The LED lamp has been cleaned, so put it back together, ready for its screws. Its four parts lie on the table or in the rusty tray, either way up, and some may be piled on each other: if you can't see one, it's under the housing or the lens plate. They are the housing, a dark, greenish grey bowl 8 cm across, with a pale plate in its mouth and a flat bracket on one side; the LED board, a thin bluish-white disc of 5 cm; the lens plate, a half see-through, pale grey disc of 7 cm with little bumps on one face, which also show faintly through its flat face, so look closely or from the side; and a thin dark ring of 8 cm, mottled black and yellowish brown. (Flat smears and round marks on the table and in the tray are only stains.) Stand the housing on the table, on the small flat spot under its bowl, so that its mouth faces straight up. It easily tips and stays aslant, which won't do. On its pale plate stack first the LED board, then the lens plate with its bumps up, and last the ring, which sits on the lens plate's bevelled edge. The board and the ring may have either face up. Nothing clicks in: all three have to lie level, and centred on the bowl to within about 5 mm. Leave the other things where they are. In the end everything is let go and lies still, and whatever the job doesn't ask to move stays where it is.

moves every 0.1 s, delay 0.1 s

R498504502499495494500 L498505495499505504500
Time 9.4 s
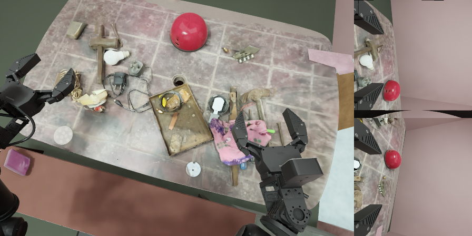C575 R552626294497526596600498504108e518654174 L417628331538525589592502460108e369659212

R496509504498489489500 L496510491498510509500
R496516504496487487500 L490513490498510512500
R497517504495487487500 L490513490498510511500
R496516505495487487500e532483484 L491513490497511511500e456482503
R497515505496487487500e531483487 L491513491497510511500e457479504
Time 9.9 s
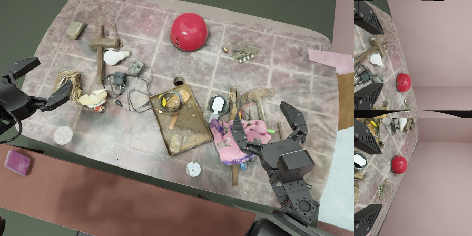C575 R550630297483533593594477526108e529649168 L415634325550536579580515442108e354654213

R495516504496487487500 L490512491498510512495
R496516504496487487500 L492514490498511511495
R495516504496487487500 L491513490498511511495
R497515505496488486500 L491514490497510511500
R496515504496487487500 L491513491497510511500
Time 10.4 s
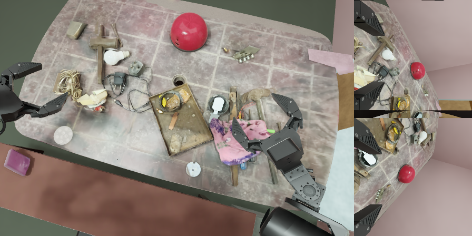C575 R547636299471544585577458548108e542641166 L412640320557549566562528427103e335642215

R496514505497487487500 L491513490497511511500
R498513505497487487500 L491513490498511511500
R496512505497487487500 L491514490498511511500
R497512506497487486500 L492514490497511511500
R496512506497487486500 L492513490497511511500
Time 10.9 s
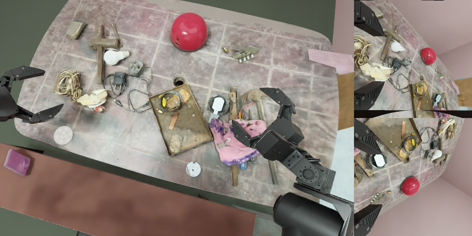C575 R545642301463556574551446566108e553632170 L408646314559563552539534414102e324630218

R498512506497487486500 L492513490498511511495
R497512505496487487500 L491513490498510511495
R497511505496487487500 L492513489497511511495
R497510506497487486500 L492513490498511511500
R498511506498487486500 L492513490498511511500
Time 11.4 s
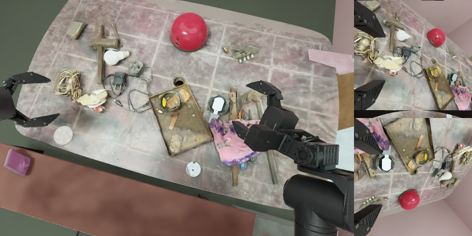C575 R543648304462570561520441579108e560624178 L405652308554575538513537408097e317618222

R497511506497487487500 L493513489497511511500
R497511506497487487500 L492512490498511511500
R497509507498487487500 L492513490498511511500
R497509506497488487500 L492513489497511511500
R497509507497487487500 L493513489497511511500
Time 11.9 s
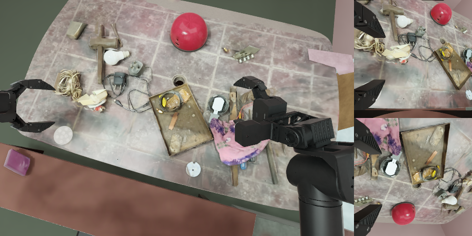C575 R541655306468581548487445583108e563619189 L401658303544586524487533407097e314608228

R495509507498487487500 L493513489497512511495
R496509507498487487500 L493514488497512511495
R495509507498487487500 L492514488497511511495
R496508508498487487500 L493514488497511511500
R495509507497487487495 L493513488497511511500
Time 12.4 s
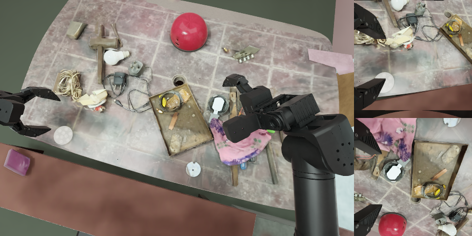C575 R539660308478590538455457578108e561618201 L398664297530594513462524411092e314598236

R496509507497487487500 L492513488497512511500
R495509507497487487500 L492514488497512511500
R496509507498487487500 L492514488497511511500
R495508507498488489500e496489520 L493512488497510510500
R497507505498490491500e497488517 L494510490498509508500
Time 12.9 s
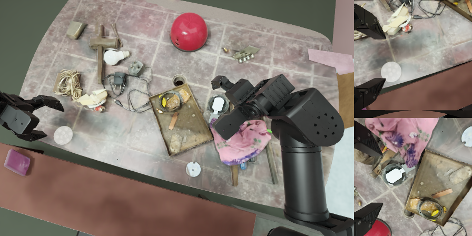C575 R537666311492595529430474566103e558616212 L394669292514599505441512420092e316588244

R499505505498492491500 L495509492498507507500
R498503503499495495500 L497506495498504504500
R497502503499496496500 L497505496499503503495
R500504502499495495500 L496506495499504504495
R497505503499494494500e499491508 L497507494498505505500
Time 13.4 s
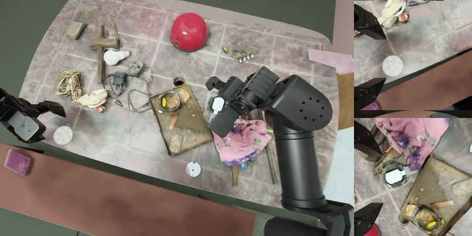C575 R537668312499597526421484559103e556612218 L392672290506600502434505425088e319583249

R498505503499494494500e500489508 L497506493498506505500
R501503502499496495500 L497505495499504504500
R501501501499498497500 L498504497499502502500
L499502498
hold
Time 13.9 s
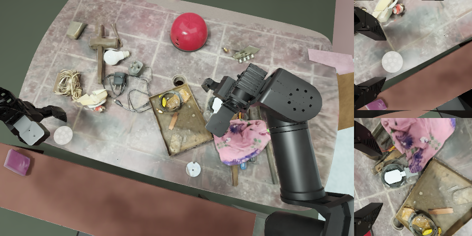C575 R536669313504597525417490554103e555610221 L392674288500600500429500430087e321580253

hold
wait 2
R499513498498498496500
R499524495497496493500
R496525494496496494500
R497521496497498497500
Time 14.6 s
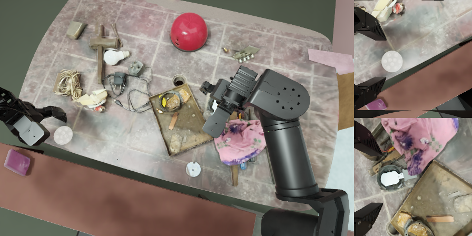C575 R536675312511597522414498551103e554611222 L391674288500600500429500430087e321580253

R499517499498499498500
R500515499
R499513500e500498501
R499511499499499499500e501497501
R503508500
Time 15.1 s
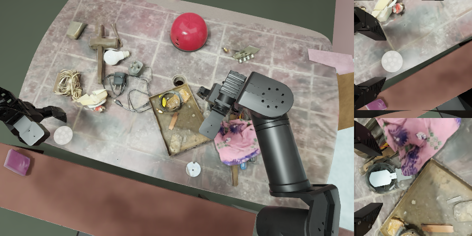C575 R536682312513597520413501549103e552612224 L391674288500600500429500430087e321580253

R502507501
R500507501
R499507500
R499505499
R499504499
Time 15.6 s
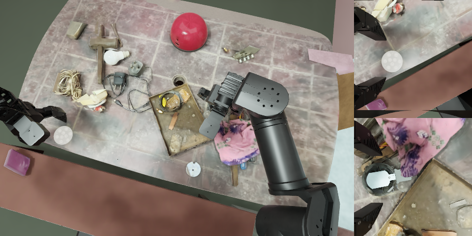C575 R537685312513597520413502550103e552612224 L391674288500600500429500430087e321580253

R499503499500499500464
R499502499500499500464
R499501499499500500469
R499501499499500500486
R499501499500500500489
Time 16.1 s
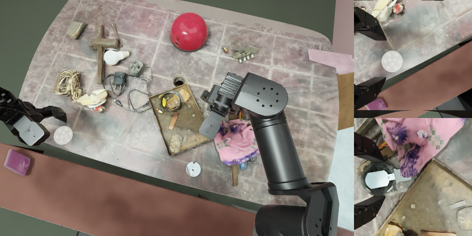C575 R537685312514597520413502549079e552612225 L391674288500600500429500430087e321580253

R499501499500500500489
R500501499500500500489
hold
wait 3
R501500509
R502499518
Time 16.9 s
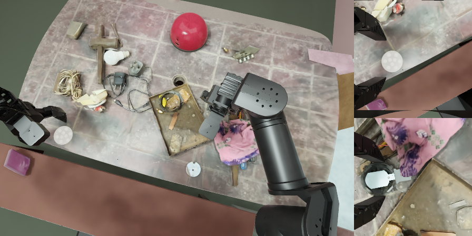C575 R537685313513597520413502549079e551611226 L391674288500600500429500430087e321580253

R502492523
R501485523
R496463516
R492444509
R482453500500500501490
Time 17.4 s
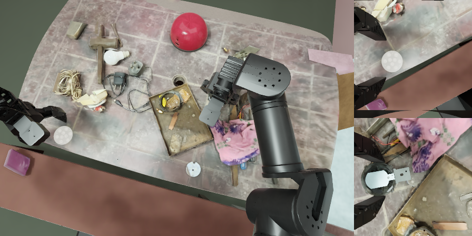C575 R536675319514597518413503549079e547608233 L391674288500600500429500430087e321580253

R475470493499500502490
R470481488498500503490
R471490485497500503490e508494495
R470498483497500503490e508492495
R472500482497499501490
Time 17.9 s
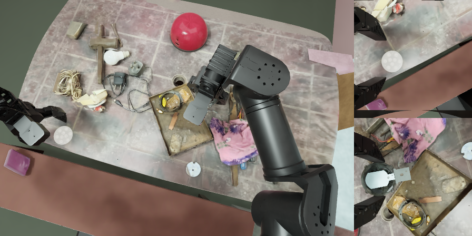C575 R521667313509599512414501550079e549606232 L391674288500600500429500430087e321580253

R480499489
R479500488498500501490
R474501484496501502490e503492500
R468502482496499503490e503489502
R484498490
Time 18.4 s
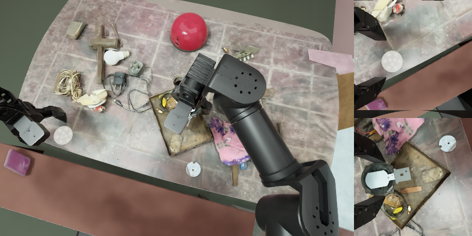C575 R508669305505600506413501550079e550606231 L391674288500600500429500430087e321580253

R481498490498499501490
R474499486497500502490
R467501482496500503490e499492504
R478501487498499502490e502485504
R483499490499499500490
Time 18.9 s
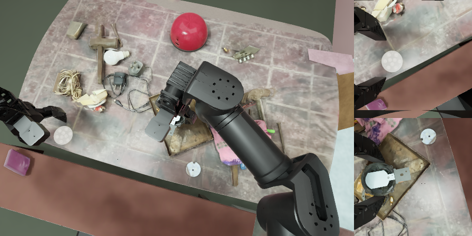C575 R495671297501600501413501549079e549604232 L391674288500600500429500430087e321580253

R476499486497501501490
R467500482496499503490
R478500488498499502490e498491506
R479501488498500502490e498487507
R476499486497500501490
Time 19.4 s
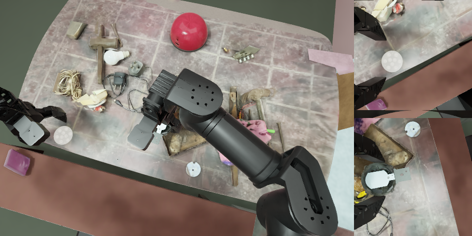C575 R484672290497600495414500551079e548602234 L391674288500600500429500430087e321580253

R469500482496499502490
R478499489
R479501488498499502490e495493507
R474502484497500502490e493492509
R472500484497499502490
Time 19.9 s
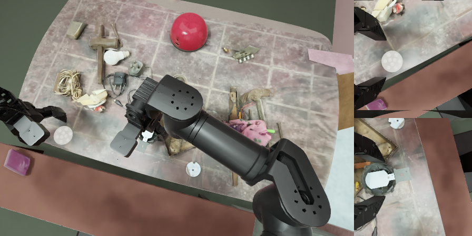C575 R471674282494599489414500551079e545602236 L391674288500600500429500430087e321580253

R479499489
R487507494499500501490
R491513496
R494514497e495497504
R495510498e496494505
